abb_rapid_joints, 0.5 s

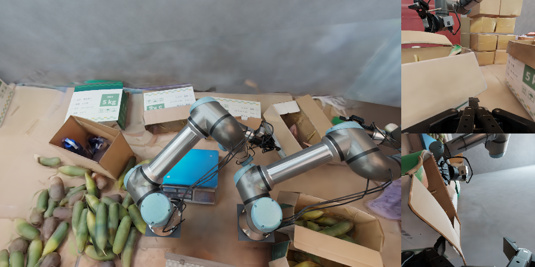R joints 20 -25 40 -19 -48 -77, 488 -646 333, 39 92 -5, 18 -2 98, 88. L joints 41 -28 97 -218 -144 -154, 393 -374 203, -29 -91 -31, -95 30 1, 0. Camera -160 30 1272, 51 3 -86, 4 -100 -1
T_ROB_R: MoveAbsJ [19.6,-24.7,39.9,-19.3,-47.6,-77.0], vmax, fine, tool0;
T_ROB_R: g_MoveTo 87.6;
T_ROB_L: MoveAbsJ [40.6,-27.6,97.0,-218.0,-144.0,-153.8], vmax, fine, tool0;
T_ROB_L: g_MoveTo 0.5;

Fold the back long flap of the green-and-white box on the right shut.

T_ROB_R: MoveAbsJ [20.4,-43.1,62.6,-41.1,-48.6,-71.7], vmax, fine, tool0;
T_ROB_L: g_MoveTo 0.2;
